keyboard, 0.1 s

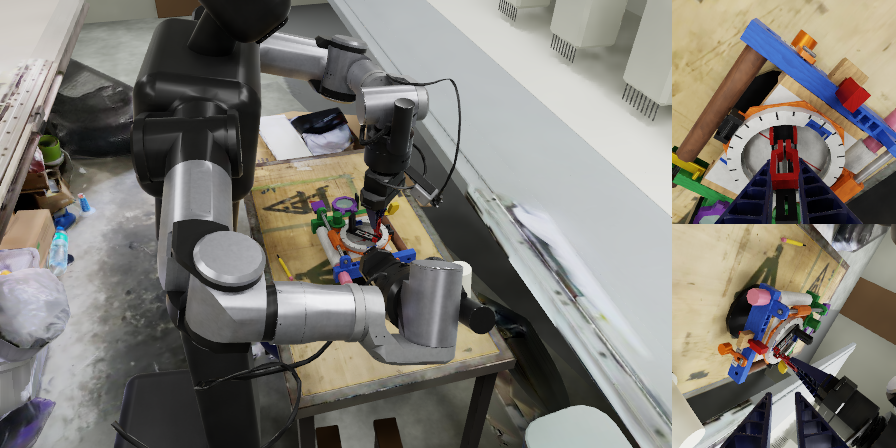R 64 679 739, -24 55 80, -56 -75 35, 18. L 83 747 959, -2 100 2, -52 0 -85, 18. Camera 905, 0 62 79, 100 0 0

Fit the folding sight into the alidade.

R> x1 L> d2 w1 x18
